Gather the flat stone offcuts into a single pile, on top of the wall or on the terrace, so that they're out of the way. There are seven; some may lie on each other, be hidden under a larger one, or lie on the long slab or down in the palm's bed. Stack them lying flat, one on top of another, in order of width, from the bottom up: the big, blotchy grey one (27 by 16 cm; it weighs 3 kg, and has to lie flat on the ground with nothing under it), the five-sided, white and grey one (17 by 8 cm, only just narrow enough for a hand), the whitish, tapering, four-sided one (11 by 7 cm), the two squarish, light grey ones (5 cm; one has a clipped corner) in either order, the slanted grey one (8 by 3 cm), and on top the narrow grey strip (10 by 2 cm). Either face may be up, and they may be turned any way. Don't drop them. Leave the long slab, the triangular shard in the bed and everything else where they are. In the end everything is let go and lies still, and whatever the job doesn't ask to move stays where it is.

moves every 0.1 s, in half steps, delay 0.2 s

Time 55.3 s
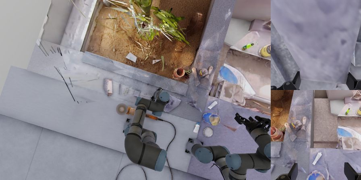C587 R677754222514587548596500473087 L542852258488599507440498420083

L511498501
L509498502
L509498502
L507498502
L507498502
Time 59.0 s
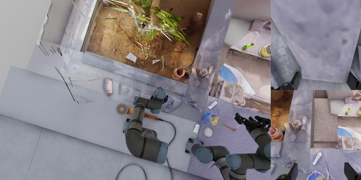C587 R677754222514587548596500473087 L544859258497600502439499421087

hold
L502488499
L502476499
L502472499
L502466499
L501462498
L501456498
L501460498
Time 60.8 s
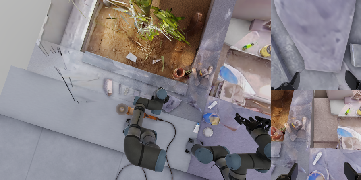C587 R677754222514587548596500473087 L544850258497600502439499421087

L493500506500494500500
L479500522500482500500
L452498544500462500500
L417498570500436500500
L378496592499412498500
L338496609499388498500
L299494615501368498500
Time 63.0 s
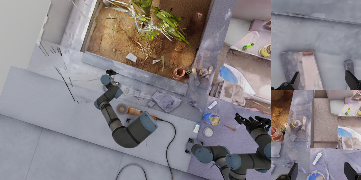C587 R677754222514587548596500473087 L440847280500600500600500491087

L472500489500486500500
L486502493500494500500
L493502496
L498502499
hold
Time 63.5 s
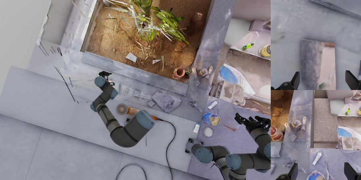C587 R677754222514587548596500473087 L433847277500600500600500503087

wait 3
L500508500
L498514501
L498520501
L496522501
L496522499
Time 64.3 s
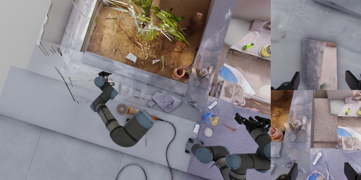C587 R677754222514587548596500473087 L433848277500600500600500503087

L496516499
L498516499
L498514499
L498514499
L498514499
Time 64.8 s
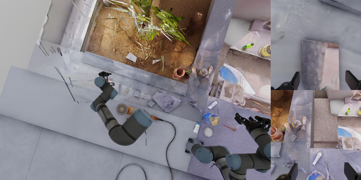C587 R677754222514587548596500473087 L433851278500600500600500503087

L498514499
L498514499
L498512501
L498510501
L498510501
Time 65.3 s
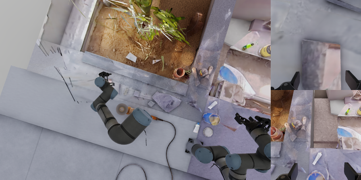C587 R677754222514587548596500473087 L432853278500600500600500503087

L498508499
L498508499
L499508498
L499508498
L499508498
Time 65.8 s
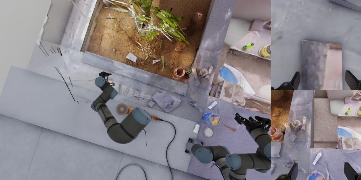C587 R677754222514587548596500473087 L432854278500600500600500503087

L500508500
L500510500
L500510500
L500508500
L499506498
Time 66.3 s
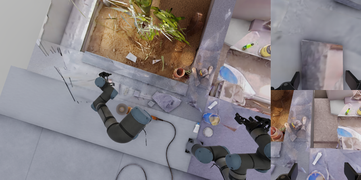C587 R677754222514587548596500473087 L432855278500600500600500503087

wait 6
L500504500
L501508502
L501514502
L501516502
L500518500
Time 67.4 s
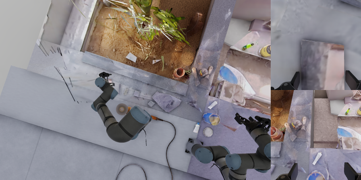C587 R677754222514587548596500473087 L432857277500600500600500503087

L500520500
L500516500
L500510500
L500506500500500500460
L500502500500500500460
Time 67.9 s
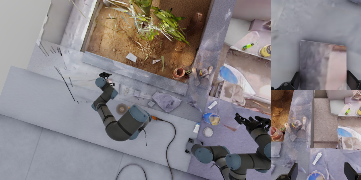C587 R677754222514587548596500473087 L432859277500600500600500503087

L500502500500500500460
hold
L500500500500500500460
L500500500500500500460
L500500500500500500460
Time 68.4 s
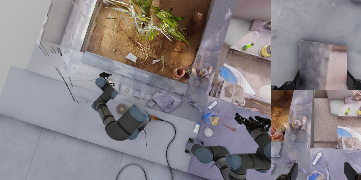C587 R677754222514587548596500473087 L432860277500600500600500503082

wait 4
L500488500
L500476500
L500470500
L499460502
L499454502
L499450502
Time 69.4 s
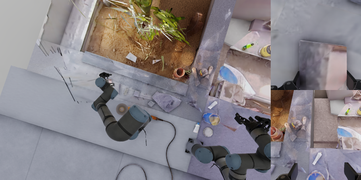C587 R677754222514587548596500473087 L432858277500600500600500503082

L499448502
L499448502
L499460502
L499472502
L499482502
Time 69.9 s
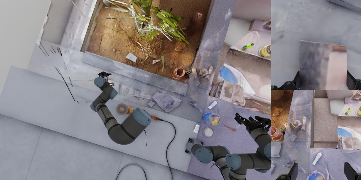C587 R677754222514587548596500473087 L432851277500600500600500503082

L499488502
L500492500
L500496500
hold
hold
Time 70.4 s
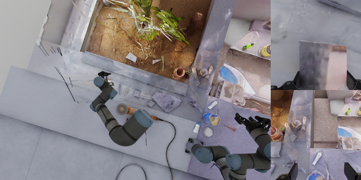C587 R677754222514587548596500473087 L432848277500600500600500503082

hold
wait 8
L507500504
L526500514500506500490
L562500529500516500490
L603498545500526500490
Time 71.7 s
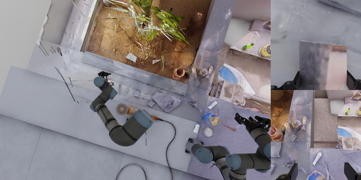C587 R677754222514587548596500473087 L432849278500600500600500503082

L648498558500538500490
L691496563500548500490
L732494563500556500490
L770494551500564500490
L716494534500552500490
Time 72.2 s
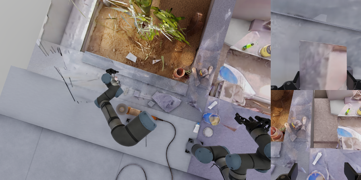C587 R677754222514587548596500473087 L452849286500600500599500485082

L738496518500556500490
L758496498500562500490
L709496492500550500490
L736496471500556500490
L757496447500562500490
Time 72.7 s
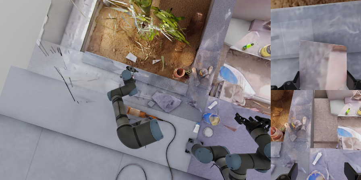C587 R677754222514587548596500473087 L486848290500600500591500459082

L706496452500550500490
L726496426500558500490
L734496401500562500490
L687496415500550500490
L697496392500556500490
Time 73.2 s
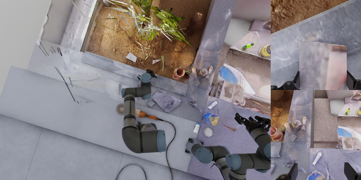C587 R677754222514587548596500473087 L524848282500600499573500432082

L696496372500558500490
L698496350500562500490
L691496338500562500490
L668496338500558500490
L640496349500550500490
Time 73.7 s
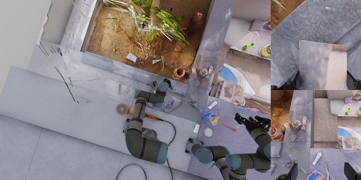C587 R677754222514587548596500473087 L554848264500600499549500413082

L609496372500542500490
L576498403500530500490
L545498436500520500490
L525498462500512500490
L511498480
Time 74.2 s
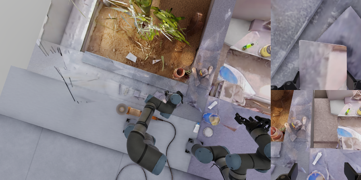C587 R677754222514587548596500473087 L572847245500600499528500404082

L506498490
L503498495
hold
hold
hold
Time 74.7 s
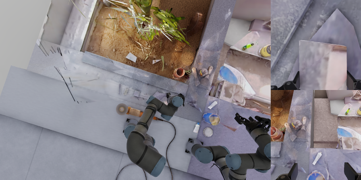C587 R677754222514587548596500473087 L574847242500600499525500403082

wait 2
L502512501
L504524501
L504532501
L504538499
L502534499
L502528499
L500522500
L500518500
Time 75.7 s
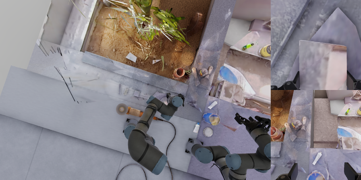C587 R677754222514587548596500473087 L574852242500600500525500403082

L500514500
L500510500
L500506500500498500514
L500504500500498500506
L500504500500498500506
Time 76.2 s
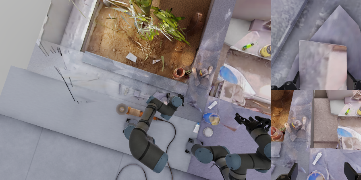C587 R677754222514587548596500473087 L574854242500600500525500403082

L500502500500500500506
L500502500500500500506
hold
hold
hold
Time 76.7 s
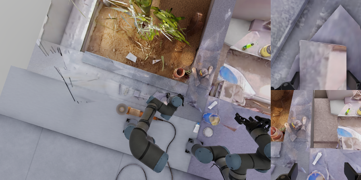C587 R677754222514587548596500473087 L574854242500600500526500403087

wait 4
L500488500
L500476500
L500464500
L501464502
L501460502
L501458502
L501454502
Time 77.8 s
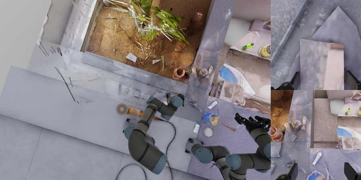C587 R677754222514587548596500473087 L574850242499600499526499403087

L501452502
L501450502
L501456502
L501456502
L501456502
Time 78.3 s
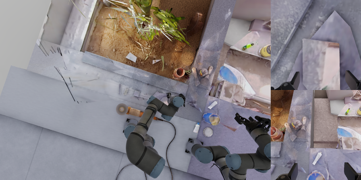C587 R677754222514587548596500473087 L574845242499600499526499403087

L501452502
L501450502
L501452502
L501462502
L501474502
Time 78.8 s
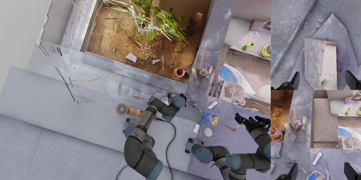C587 R677754222514587548596500473087 L574837242499600499526499403087

L500484500
L500492500
L500496500
L501498502
hold
